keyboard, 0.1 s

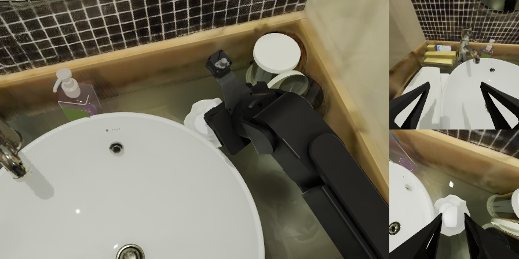R 43 548 303, -40 76 51, 77 -2 64, 43. L -282 462 27, -36 36 86, 93 0 38, 99. Camera 622, 0 89 45, 100 0 0

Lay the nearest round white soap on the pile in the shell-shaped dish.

R> d2 x10
